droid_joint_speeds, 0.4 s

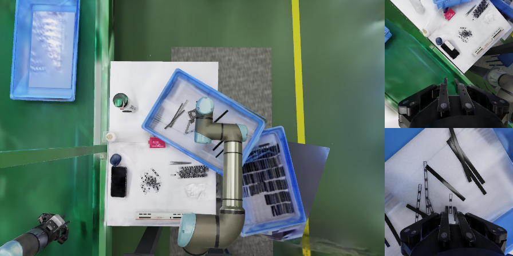R joints 86 -34 50 -106 -90 67, 835 -127 33, 0 0 -100, 94 35 0, 16. L joints 104 -101 98 -88 -90 240, 369 440 349, 0 1 -100, -72 -70 0, 23. Camera 707 -73 1323, 4 0 -100, 0 -100 0

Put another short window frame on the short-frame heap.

[0.00, 0.00, 0.00, -0.01, 0.00, 0.01, 0.93, 0.00, 0.00, 0.00, 0.00, 0.00, 0.00, 0.74]
